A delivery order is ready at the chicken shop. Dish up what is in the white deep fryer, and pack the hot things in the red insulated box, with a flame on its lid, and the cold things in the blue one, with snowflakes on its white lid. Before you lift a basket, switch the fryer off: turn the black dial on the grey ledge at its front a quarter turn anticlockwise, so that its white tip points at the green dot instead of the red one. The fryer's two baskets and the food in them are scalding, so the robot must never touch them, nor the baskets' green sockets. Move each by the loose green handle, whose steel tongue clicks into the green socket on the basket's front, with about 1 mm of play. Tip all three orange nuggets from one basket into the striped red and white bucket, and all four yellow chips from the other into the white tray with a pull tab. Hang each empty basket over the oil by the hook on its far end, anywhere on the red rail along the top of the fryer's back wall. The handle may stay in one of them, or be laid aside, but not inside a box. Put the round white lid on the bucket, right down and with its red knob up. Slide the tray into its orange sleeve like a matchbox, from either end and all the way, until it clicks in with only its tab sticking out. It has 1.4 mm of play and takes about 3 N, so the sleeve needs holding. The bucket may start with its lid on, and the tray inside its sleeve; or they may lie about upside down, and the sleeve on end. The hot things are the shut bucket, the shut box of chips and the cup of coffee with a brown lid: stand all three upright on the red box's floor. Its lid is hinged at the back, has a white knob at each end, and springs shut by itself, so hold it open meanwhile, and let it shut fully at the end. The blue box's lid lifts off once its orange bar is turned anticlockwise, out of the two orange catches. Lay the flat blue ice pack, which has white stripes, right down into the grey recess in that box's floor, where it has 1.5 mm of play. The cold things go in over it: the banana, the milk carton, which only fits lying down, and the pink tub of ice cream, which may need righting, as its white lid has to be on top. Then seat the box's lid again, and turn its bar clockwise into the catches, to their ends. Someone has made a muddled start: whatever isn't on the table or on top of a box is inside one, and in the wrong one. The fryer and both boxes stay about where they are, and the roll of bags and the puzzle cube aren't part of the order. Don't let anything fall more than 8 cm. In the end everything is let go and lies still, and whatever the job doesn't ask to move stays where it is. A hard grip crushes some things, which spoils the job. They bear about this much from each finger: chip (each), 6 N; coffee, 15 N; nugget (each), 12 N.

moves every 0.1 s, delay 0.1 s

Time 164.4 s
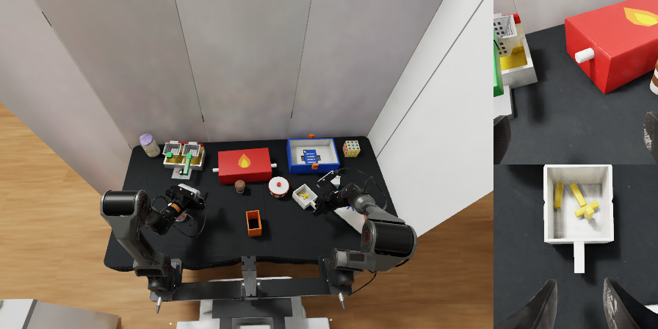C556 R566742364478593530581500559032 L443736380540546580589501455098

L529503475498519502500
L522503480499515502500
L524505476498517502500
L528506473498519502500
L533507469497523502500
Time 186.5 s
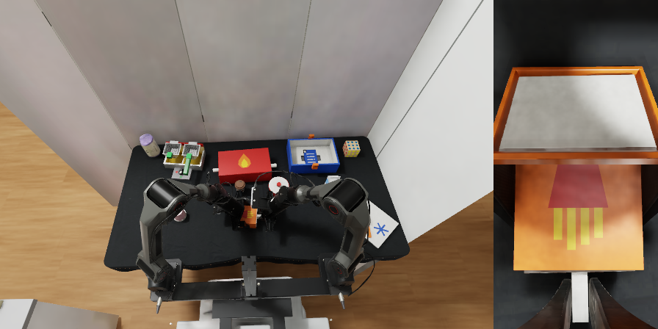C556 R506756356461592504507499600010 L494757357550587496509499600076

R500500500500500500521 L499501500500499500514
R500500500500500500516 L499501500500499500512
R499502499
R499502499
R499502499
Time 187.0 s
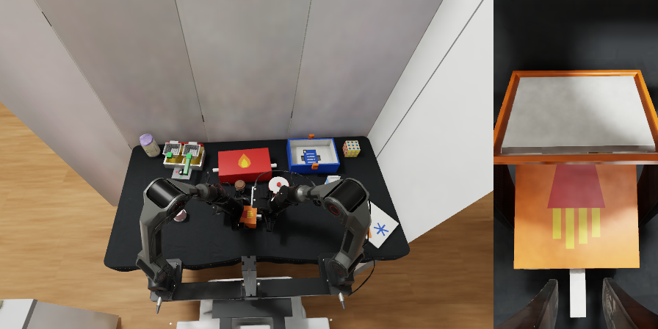C556 R506755357460592504507499600030 L494758357550587497507500600089

hold
hold
hold
R506488499 L493487501
R512474499 L485475501
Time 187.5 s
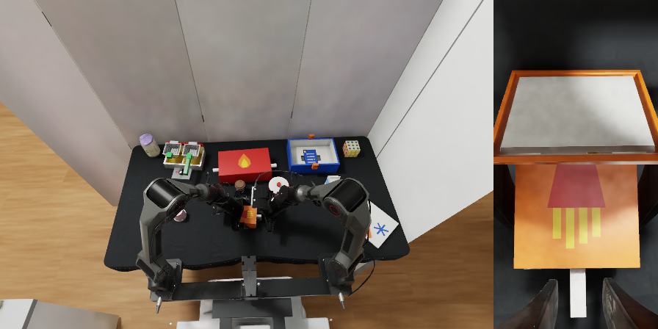C556 R507755357460592504507499600030 L493757357550587497507500600089

R517462500500503499500 L480465502501502500500
R520457503500506499500 L478461501502505500500
R518458513501514500500 L478465502506512500500
R514460522502520500500 L479470504510517501500
R510465529502524501526 L481477506512520502500
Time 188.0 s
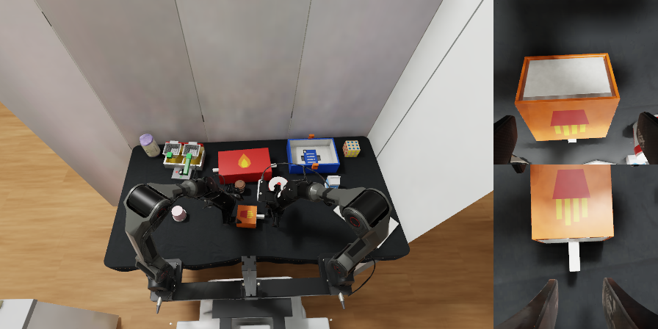C556 R513740358462592507517499599030 L485744360550587499514493599089

R507469532503526502526 L484481508514522502500
R506474532503526503513 L487483511515523502460
R505476532503526504500 L489484512515523501460
R504477533503526505500 L490485513515523501464
R503477534504526505500 L490486513515523502483
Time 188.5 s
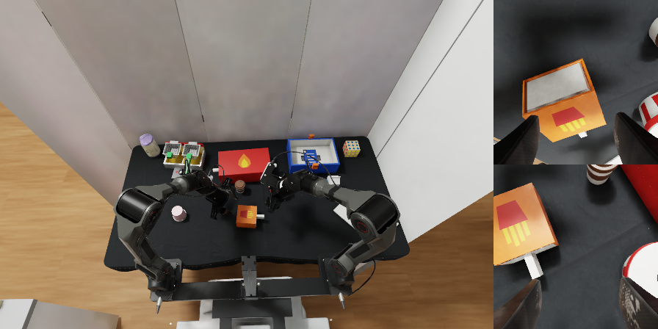C556 R515731370466592522550498587055 L479740364547588501541477588044

R502478535505526506500 L490487513516523502494
R502479535505526507500 L490488513516523502500
R501481533505524507500 L491488514515523502500
R500482531504522507500 L491488514515523502500
R499487523504514505500 L491488514515523502500
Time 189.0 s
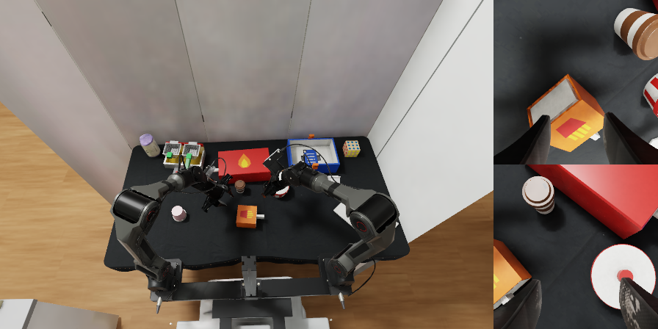C556 R516725381471589536576499565055 L475737369546589504565463567038

R499491514503508504500 L491489513515523503500
R499494509503503503500 L491489514515524503500
R498495507503501502500 L491490514515524503500
R498495507503501502500 L490490514515523503500
R498495506502501502500 L491491514515523504500
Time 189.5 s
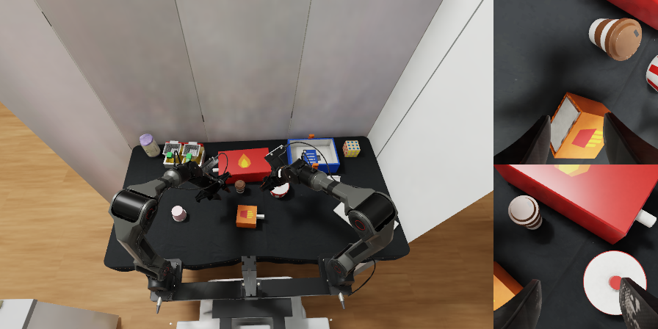C556 R516724383471588539580499561055 L471735374545589508582456536038

R498496505 L491492514514523504500
R499497504 L491492514514523504500
R499498502 L490493514514523505500
L490494513514523505500
L490495513513523505500
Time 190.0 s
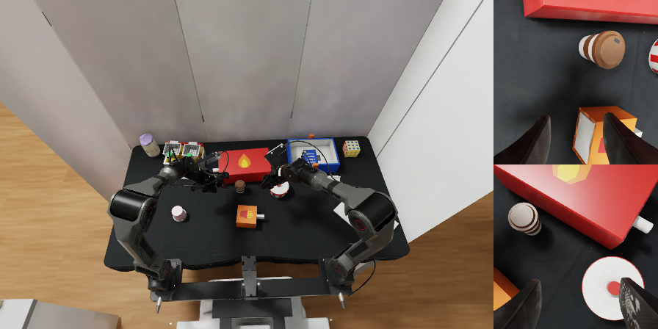C556 R516723385471587540580499560055 L467733379543589512590456505038

L491495513513523505500
L491495514513523505500
L491495514513523506500
L490495514513523506500
L490495513513523506500
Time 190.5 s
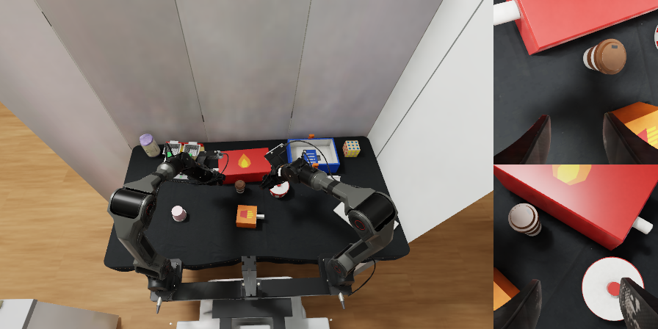C556 R516723385470587540580499560055 L463732385542590515588464471038

L490495513513523506500
L491495514513523506500
L491495514513523507500
L491496514513523507500
L491496514512523507500
